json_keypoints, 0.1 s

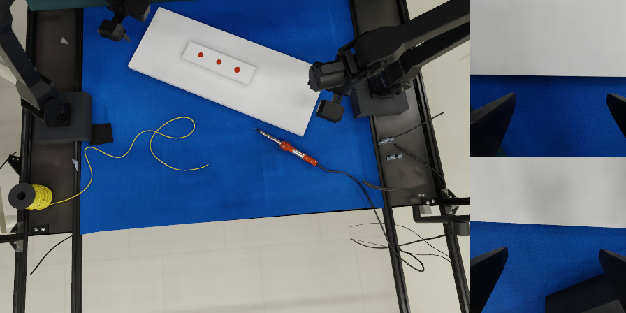R -18 -304 70, 5 5 -100, 90 -44 2, 86. L 255 240 63, -6 -7 -100, -89 45 2, 86. Camera -313 -16 846, 19 -1 -98, -9 -100 0
{"right": {"points": [-23.8, -309.8, 189.7, -65.9, -280.5, 69.0, 29.3, -327.1, 71.0]}, "left": {"points": [262.8, 248.2, 182.6, 207.9, 263.7, 64.4, 302.5, 215.9, 61.8]}}

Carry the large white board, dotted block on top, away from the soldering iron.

{"right": {"points": [-24.7, -311.6, 183.6, -66.3, -284.1, 62.2, 28.3, -331.9, 65.3]}, "left": {"points": [270.1, 248.1, 177.7, 215.4, 266.6, 59.9, 309.7, 218.5, 56.2]}}
